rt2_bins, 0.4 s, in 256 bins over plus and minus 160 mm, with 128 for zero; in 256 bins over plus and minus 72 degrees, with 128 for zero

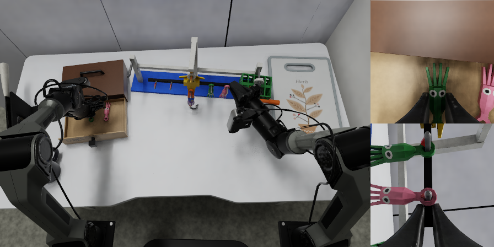R 418 -120 157, 83 55 -7, 14 -8 99, 8. L 397 362 38, 26 5 -96, 21 -98 0, 15. Camera 3 -5 844, 40 4 -92, 0 -100 -4

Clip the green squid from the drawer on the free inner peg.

0 128 128 128 128 128 128 255 117 111 170 115 126 142 255
